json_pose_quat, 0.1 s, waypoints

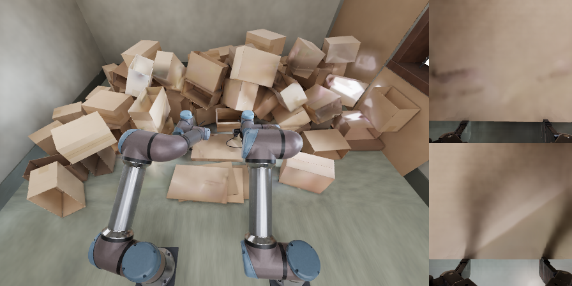R 766 -191 21, -1 -1 -100, 100 -5 -1, 87. L 786 206 19, 0 1 -100, -100 5 0, 88. Camera -100 6 1046, 66 2 -75, -1 -100 -3
{"right": {"position": [0.766, -0.191, 0.021], "rotation": [0.000, -0.726, -0.688, 0.004], "gripper": 0.087}, "left": {"position": [0.786, 0.206, 0.019], "rotation": [0.004, -0.689, 0.725, 0.002], "gripper": 0.088}}

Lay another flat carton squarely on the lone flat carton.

{"right": {"position": [0.768, -0.189, -0.001], "rotation": [0.002, -0.726, -0.688, 0.000]}, "left": {"position": [0.788, 0.199, -0.004], "rotation": [0.001, -0.687, 0.727, -0.001]}}
